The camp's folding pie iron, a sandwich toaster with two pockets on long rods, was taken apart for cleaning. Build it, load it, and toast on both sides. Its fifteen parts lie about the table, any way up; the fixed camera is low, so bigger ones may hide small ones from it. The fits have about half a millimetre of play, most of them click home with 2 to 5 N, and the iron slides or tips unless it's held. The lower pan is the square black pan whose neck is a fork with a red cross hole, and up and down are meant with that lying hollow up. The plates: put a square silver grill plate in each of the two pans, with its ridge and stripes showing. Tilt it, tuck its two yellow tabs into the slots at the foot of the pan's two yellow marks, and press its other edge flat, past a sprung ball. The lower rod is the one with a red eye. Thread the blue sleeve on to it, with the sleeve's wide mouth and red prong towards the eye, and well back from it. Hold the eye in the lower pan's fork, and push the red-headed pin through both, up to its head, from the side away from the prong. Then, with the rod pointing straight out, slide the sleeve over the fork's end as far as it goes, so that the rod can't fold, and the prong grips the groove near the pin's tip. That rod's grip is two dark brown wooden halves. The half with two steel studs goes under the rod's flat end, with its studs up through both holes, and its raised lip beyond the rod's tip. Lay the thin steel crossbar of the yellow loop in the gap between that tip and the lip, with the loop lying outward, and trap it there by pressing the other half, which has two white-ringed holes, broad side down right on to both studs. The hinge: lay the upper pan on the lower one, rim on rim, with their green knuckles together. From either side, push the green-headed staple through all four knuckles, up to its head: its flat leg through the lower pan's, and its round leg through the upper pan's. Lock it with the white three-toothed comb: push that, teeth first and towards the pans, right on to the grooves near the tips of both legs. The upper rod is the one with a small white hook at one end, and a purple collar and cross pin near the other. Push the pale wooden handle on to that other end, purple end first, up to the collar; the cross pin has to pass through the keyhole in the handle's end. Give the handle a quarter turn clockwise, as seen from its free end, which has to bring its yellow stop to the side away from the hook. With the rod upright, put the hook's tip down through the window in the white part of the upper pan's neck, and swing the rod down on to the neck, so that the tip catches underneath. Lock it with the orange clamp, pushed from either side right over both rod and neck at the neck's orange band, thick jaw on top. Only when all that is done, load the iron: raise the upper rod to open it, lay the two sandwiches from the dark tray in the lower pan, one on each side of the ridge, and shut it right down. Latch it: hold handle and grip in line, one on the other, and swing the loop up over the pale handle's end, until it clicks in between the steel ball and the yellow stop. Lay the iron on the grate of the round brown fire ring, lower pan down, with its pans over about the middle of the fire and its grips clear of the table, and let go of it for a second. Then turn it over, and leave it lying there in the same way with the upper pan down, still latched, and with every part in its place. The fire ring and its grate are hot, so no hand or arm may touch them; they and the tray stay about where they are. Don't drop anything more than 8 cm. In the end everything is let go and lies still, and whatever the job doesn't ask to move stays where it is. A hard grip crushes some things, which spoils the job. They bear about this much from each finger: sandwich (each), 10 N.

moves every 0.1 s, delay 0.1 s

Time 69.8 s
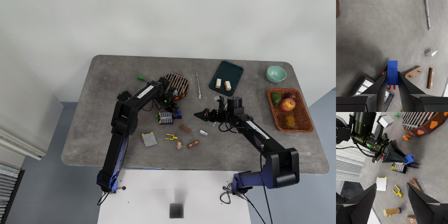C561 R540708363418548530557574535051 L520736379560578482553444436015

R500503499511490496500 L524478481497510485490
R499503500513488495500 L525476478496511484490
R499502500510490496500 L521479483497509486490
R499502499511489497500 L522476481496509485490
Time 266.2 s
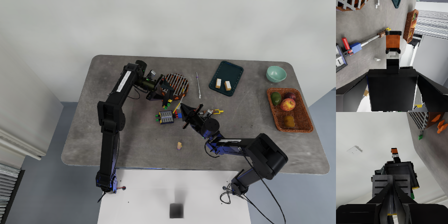C561 R520695371441496581459587474005 L508699387588544483546412511076

L507490497493499496490
L508489496492499495490
L508491495491498496490
L507492496491498496490
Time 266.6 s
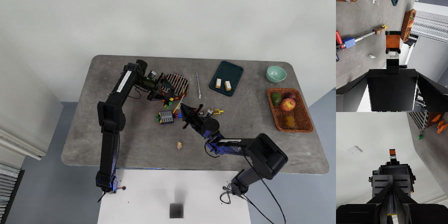C561 R520695371441496581459587474005 L509697386589541482544412518076

L506491498495499496490
L504492499498500496490
L504495499
L503495499
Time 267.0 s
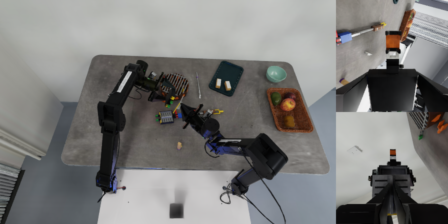C561 R520695371441496581459587474005 L510696385590538481542413525076

L503495500
L503495500
L503496500
L502498500
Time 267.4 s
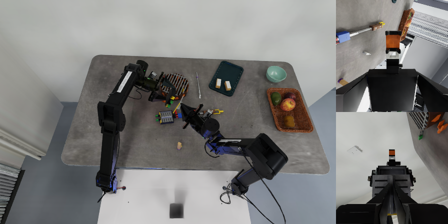C561 R520695371441496581459587474005 L510695385591537481541412525076

hold
hold
hold
R498502511500499498497
R496504521500498495497
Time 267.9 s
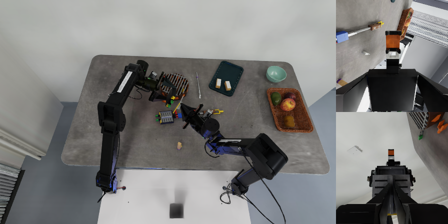C561 R520695371441496581459587474005 L510695385591536480540412525076

R494507525500497492497
R494508522500497492497
R495507515499497494497
R492503507499498496497
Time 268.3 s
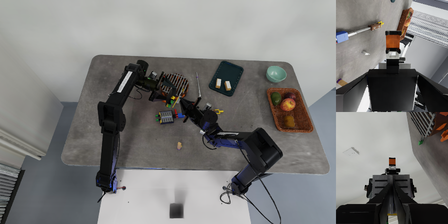C561 R519696380440500580465590473005 L510695385591536480540412525076

R489500503
R489500501
R493501501
R496500501
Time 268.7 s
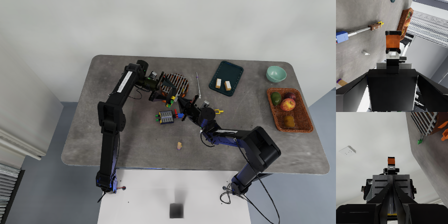C561 R516696382439502579467590472005 L510694385591536480540412525076

R498499501
R498499501501500501497
R497499500501501503497
R497498500501501505497
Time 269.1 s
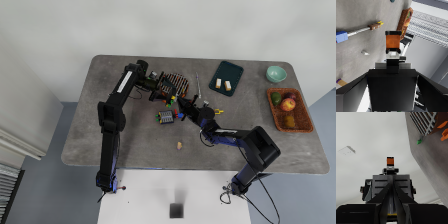C561 R516696382439502579467590472005 L510694385591536480540412525076

R497499500501502506497
R497499500501502506497
R496499500501502506497
R495498500500501504497
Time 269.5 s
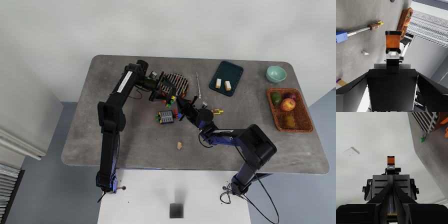C561 R515696382441497581460588474005 L510694385591536480540412525076

R494497501
R493497501
R493497502
R496498501
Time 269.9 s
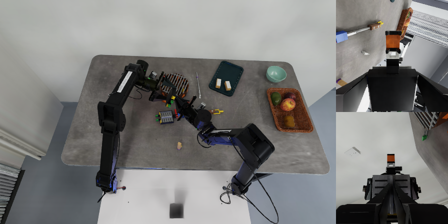C561 R513695382441496581458587474005 L510694385591536480540412525076

R498499501
hold
hold
hold
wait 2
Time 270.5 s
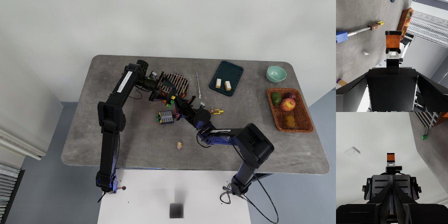C561 R512695382441496581458587474005 L510694385591536480540412525076

R499499499
R499499498
R499498497
R499498495
